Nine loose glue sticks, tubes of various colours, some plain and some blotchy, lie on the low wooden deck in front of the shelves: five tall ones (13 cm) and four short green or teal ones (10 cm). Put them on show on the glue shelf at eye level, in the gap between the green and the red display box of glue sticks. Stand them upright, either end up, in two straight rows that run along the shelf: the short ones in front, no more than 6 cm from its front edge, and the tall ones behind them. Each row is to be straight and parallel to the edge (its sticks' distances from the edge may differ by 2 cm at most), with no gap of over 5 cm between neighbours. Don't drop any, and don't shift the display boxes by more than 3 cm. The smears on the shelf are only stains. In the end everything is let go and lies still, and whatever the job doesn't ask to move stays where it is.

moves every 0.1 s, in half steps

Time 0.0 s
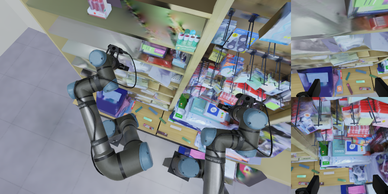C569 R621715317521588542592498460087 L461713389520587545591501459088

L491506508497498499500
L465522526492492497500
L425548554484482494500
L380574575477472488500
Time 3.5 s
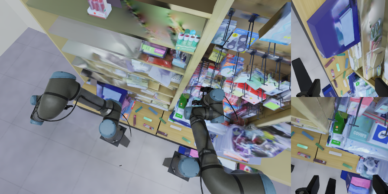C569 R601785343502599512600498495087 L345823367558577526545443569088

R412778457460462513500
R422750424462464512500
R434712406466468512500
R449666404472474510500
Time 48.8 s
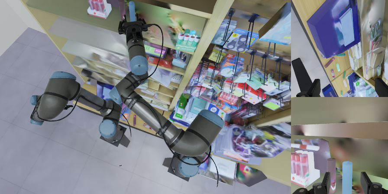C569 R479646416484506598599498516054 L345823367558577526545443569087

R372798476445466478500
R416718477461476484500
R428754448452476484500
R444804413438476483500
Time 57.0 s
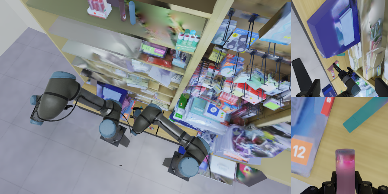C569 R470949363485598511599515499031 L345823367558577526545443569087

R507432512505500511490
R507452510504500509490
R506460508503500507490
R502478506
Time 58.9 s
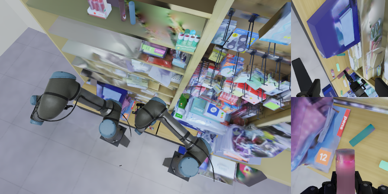C569 R475915368472593523596529501031 L345823367558577526545443569087

R515368520519500498490
R511368521520502496490
R508368518519502494490
R508368518518502492490
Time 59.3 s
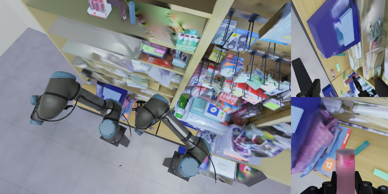C569 R477891372475590535597526504031 L345823367558577526545443569087

R509368516520502491490
R509370516520504491490
R506368515520504491490
R507368517519504494490
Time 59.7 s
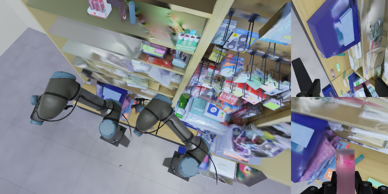C569 R479867375480586546598520505031 L345823367558577526545443569087

R509368516520502496490
R509370516518502497490
R509368516518502497490
R509368516519502498490
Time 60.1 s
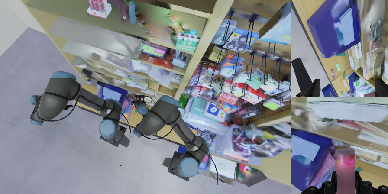C569 R480842378482581557598518505031 L345823367558577526545443569087

R511368517520502500490
R511368515520500500490
R511368515520500500490
R511368515520500500490
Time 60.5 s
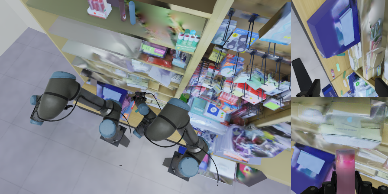C569 R482818381482573566598518507031 L345823367558577526545443569087

R511368517520502502490
R511368517520502502490
R511370515520502500490
R513370514522502500490
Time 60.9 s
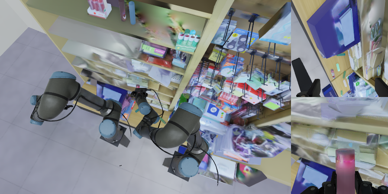C569 R484794384482563575598518508031 L345823367558577526545443569087

R513368514522504500490
R513368514521504498490
R511366515521504498490
R509366516523504497490
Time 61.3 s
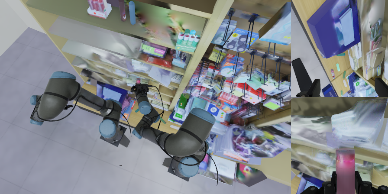C569 R486770386484553584598516508031 L345823367558577526545443569087

R511366515523504497490
R510366513520504496490
R510366513518504497490
R508366514517504495490
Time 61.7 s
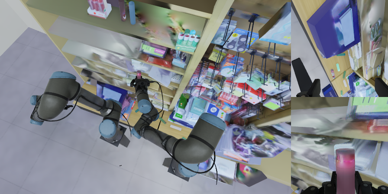C569 R488745389488542590599512508031 L345823367558577526545443569087

R510366513517504495490
R509366511516504496490
R509366511516504496490
R510366513516504496490
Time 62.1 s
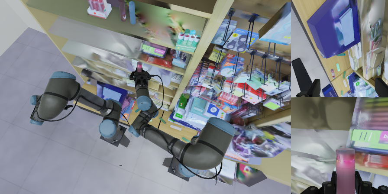C569 R490721391491533594599509506031 L345823367558577526545443569087

R510366513515504494490
R511366515516502496490
R510366518516502496490
R512368523517502495490
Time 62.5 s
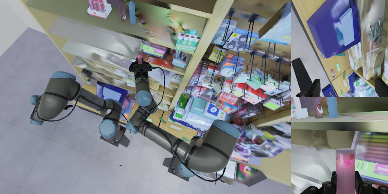C569 R491697394493524597600505506031 L345823367558577526545443569087

R515368526517504495490
R519370533522504495490
R516374539524504496490
R517380551529504496490
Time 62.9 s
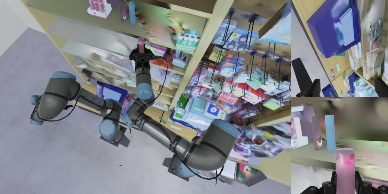C569 R494673400496510599600502504031 L345823367558577526545443569087

R519384559529504496490
R515402565525502498490
R510414565521502498490
R506438560513500499490
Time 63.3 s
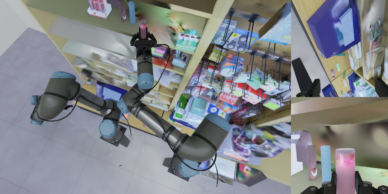C569 R497655411497494600600500503031 L345823367558577526545443569087

R504450555508500499490
R502468545
R499476538
R499490522
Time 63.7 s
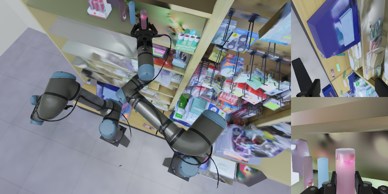C569 R498648418497492600600500503031 L345823367558577526545443569087

R498496510
R499502503
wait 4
R498504512
R498506520
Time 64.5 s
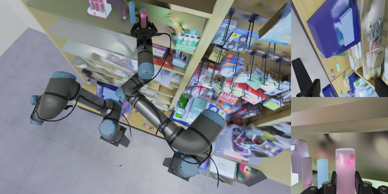C569 R497648420497492600600500503031 L345823367558577526545443569087

R498508527
R498508527
R498508527
R498508527
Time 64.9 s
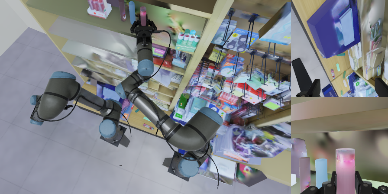C569 R497650425497492600600500503031 L345823367558577526545443569087

R498508527
R499508529
R498508527503500501490
R498508527
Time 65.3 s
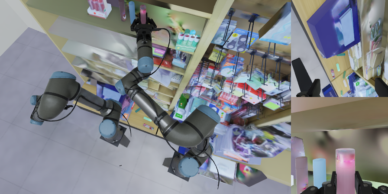C569 R497651430497491600600500503031 L345823367558577526545443569087

R498508527
R500510526
R500512526
R498512527
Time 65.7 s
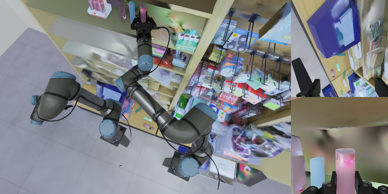C569 R497653435497491600600500503031 L345823367558577526545443569087

R498510527
R498512525
R499514524
R499516524
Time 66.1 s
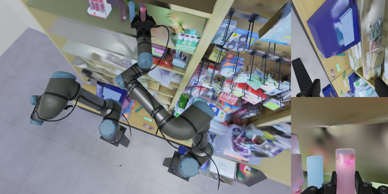C569 R497655439497491600600500503031 L345823367558577526545443569087

R500516520
R498514516
R498514512
R499512509
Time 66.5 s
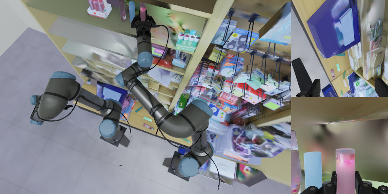C569 R496658442497491600600500503031 L345823367558577526545443569087

R501510506
R500510504
R499510503
R500508500
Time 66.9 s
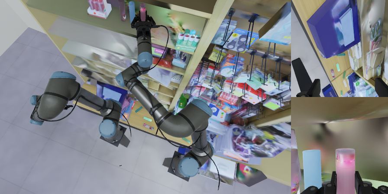C569 R496659443497491600600500503031 L345823367558577526545443569087

R500506500499500498516
R500504500499500498516
R500502500500500500516
R500500500500500500510
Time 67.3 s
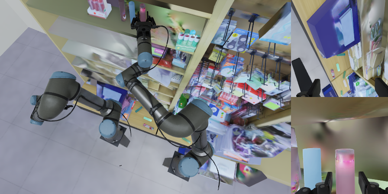C569 R496659443497491600600500503047 L345823367558577526545443569087

R499490483
R500480465
R502460438496500500500
R504450427494500501500
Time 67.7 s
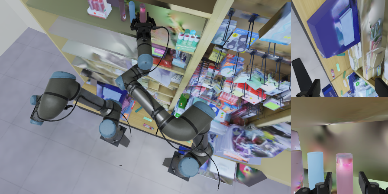C569 R497655436497492600600500503048 L345823367558577526545443569087

R503444414483500501506
R503444410474502500506
R503442410468500501505
R505444413470500500500
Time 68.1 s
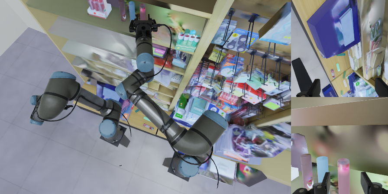C569 R497646420497509600600500503054 L345823367558577526545443569087

R503456431471500499500
R503462445474500500500
R503478471485500500500
R501488487
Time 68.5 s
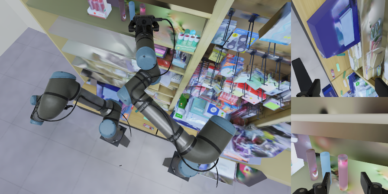C569 R497640412497523597600500503054 L345823367558577526545443569087

R501496497
hold
hold
R491516499498498496500
R467568499492494486500
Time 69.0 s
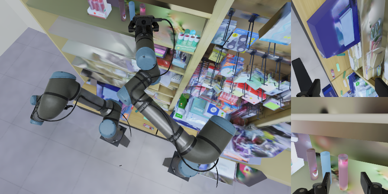C569 R496642412497523597600498504054 L345823367558577526545443569087

R436644497482486473500
R411718485473478457500
R406774468467472447500
R414810445462468440500
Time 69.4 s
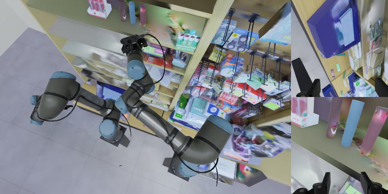C569 R482682408493541591594473520054 L345823367558577526545443569087

R450706458475480463500
R466710445475478461500
R480732426470474456500
R484704433473478462500
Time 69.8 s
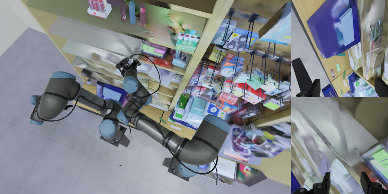C569 R475724396493559581580455540054 L345823367558577526545443569087

R502678432477480466500
R513670427480480467500
R519694412475476461500
R514618442484486477500
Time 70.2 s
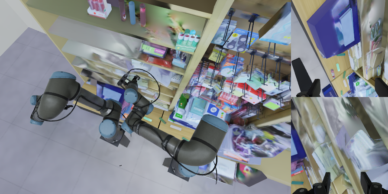C569 R478754383497570571563446556054 L345823367558577526545443569087

R509554475491494489500
R502516495
hold
hold
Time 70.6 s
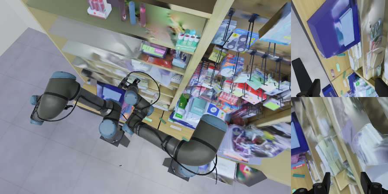C569 R478759381498572569561446558054 L345823367558577526545443569087

hold
R502514504
R507550512496498495500
R520604522491496489500
R537664530485494480500
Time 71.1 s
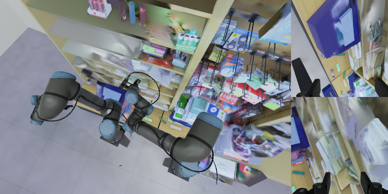C569 R480770384500574567557445561054 L345823367558577526545443569087

R559714531479494476500
R585754527474492474500
R614784512469492472500
R581688502479494481500
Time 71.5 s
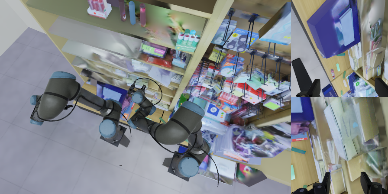C569 R496815388510583554546448572054 L345823367558577526545443569087

R599696486477494482500
R627726466472492481500
R616702466476494484500
R624692443474494485500
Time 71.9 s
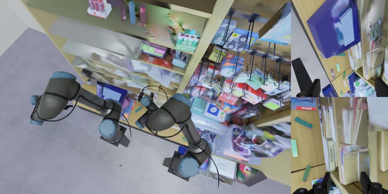C569 R515850383517589542537455581054 L345823367558577526545443569087

R647706416469492487500
R633682424471492488500
R628662409473494492500
R641664382470494491500
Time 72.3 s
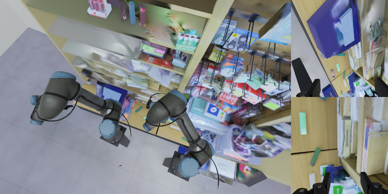C569 R539883368522594526531468589054 L345823367558577526545443569087

R625644390473494492500
R610618386474494496500
R609610373475494498500
R641634331468494496500
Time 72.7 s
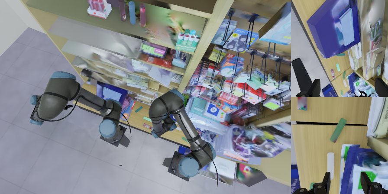C569 R562907344524597510526484595054 L345823367558577526545443569087

R610598354473496498500
R579566384480498500500
R547538426487498501500
R521516467
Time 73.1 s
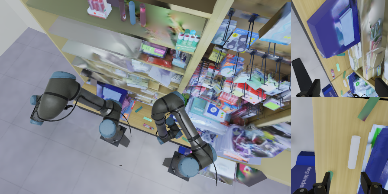C569 R576919325524597499525495597054 L345823367558577526545443569087

R505504491
hold
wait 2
R508520508502502504500
R531568526510506513500
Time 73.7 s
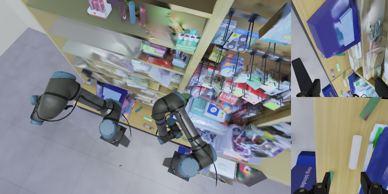C569 R577922326523597500525495597054 L345823367558577526545443569087

R563624547523510523500
R593654545531510528500
R602642526534508523500
R579598508525506513500
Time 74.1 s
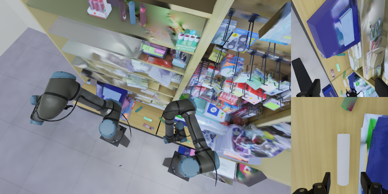C569 R592946332508598516532482593054 L345823367558577526545443569087

R539544499513504505500
R509512501
hold
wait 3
R495508504500500500493
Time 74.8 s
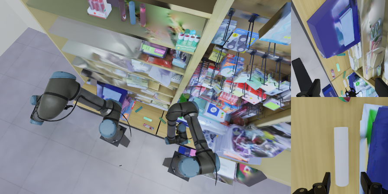C569 R595950333507598520534479592053 L345823367558577526545443569087

R488516507500498500493
R484522509497498499494
R483522507
R486522508
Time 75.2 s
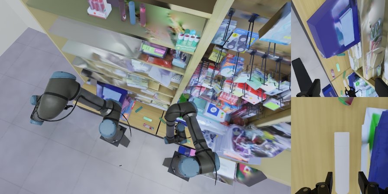C569 R593953334507598519533480592046 L345823367558577526545443569087

R486524508
R488526507
R490526507
R492526506
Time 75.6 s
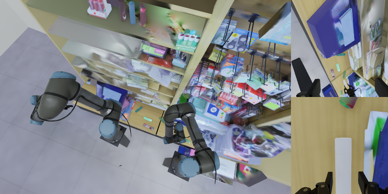C569 R590958335507598519533480592046 L345823367558577526545443569087

R492526506
R493526505
R495524504
R499520503
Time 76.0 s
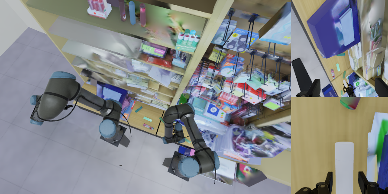C569 R589962336507598519533480592046 L345823367558577526545443569087

R498516501
R500512500
R500510500
R500506500500500500460
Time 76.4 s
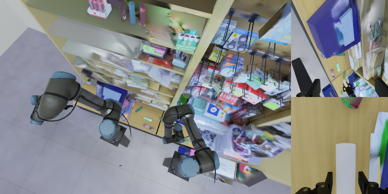C569 R589965336507598519533480592045 L345823367558577526545443569087

R500502500500500500460
R500500500500500500460
R501502502500500500469
R501500502500500500469
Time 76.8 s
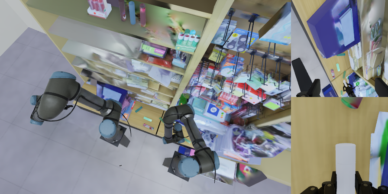C569 R589965337507598519533480592031 L345823367558577526545443569087

R500500500500500500469
R500486496
R498474496
R494448496503502501490
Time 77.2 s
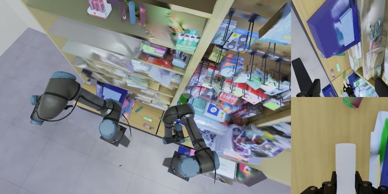C569 R589962336507598519533480592031 L345823367558577526545443569087

R490434498
R483418492505504502490
R478412490506506504490
R478422490507508506490
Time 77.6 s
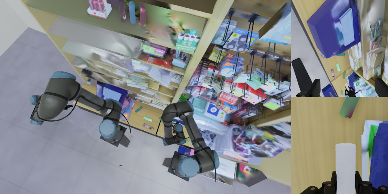C569 R586948333506597521536478591031 L345823367558577526545443569087

R482434493507506506490
R484456498504504505490
R487464499503502503490
R492480501
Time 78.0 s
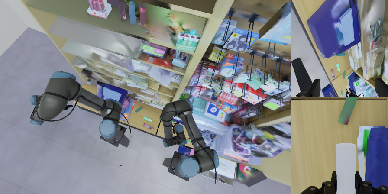C569 R584940332504597524539477589031 L345823367558577526545443569087

R496490502
R500498504
R500498504
R500498504
R499498503
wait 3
R491478499503504501490
R483456496506508504490
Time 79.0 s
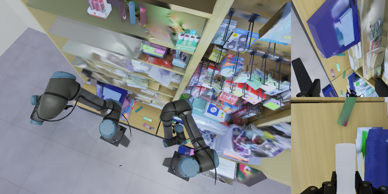C569 R583938333504597525540476588031 L345823367558577526545443569087

R472426495509510507490
R468412496510510509490
R461390501509512511490
R462380507510512513490
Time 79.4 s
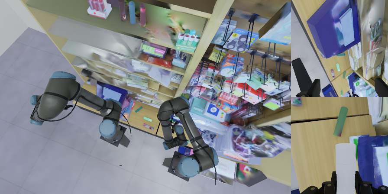C569 R577921332500595531548473583031 L345823367558577526545443569087

R463374516510512513490
R465376519508510514490
R465374526508510514490
R466374527508510514490
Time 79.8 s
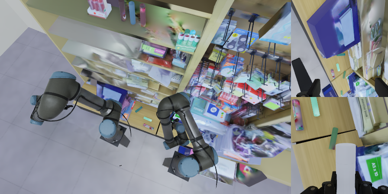C569 R570897336494593536556473578031 L345823367558577526545443569087

R468374533508508514490
R468376533506508515490
R469376535506508515490
R469378535507510512490
